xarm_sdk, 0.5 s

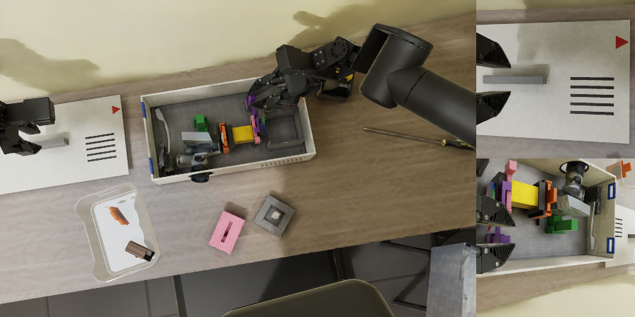R 489 -51 85, -3 71 -71, 100 3 -1, 23. L 465 454 89, 0 -2 -100, -100 0 0, 32. Camera 202 34 990, 16 -3 -99, -16 -99 0
right.set_servo_cartesian([488.5, -50.7, 84.6, -179.0, -45.1, 90.9])
right.set_gripper_position(180)
left.set_servo_cartesian([465.4, 454.2, 89.0, -179.8, -1.2, -89.8])
left.set_gripper_position(250)

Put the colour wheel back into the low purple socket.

right.set_servo_cartesian([492.0, -63.9, 96.1, -179.3, -44.9, 90.7])
right.set_gripper_position(185)
left.set_servo_cartesian([465.4, 454.3, 89.0, -179.8, -1.2, -89.8])
left.set_gripper_position(252)
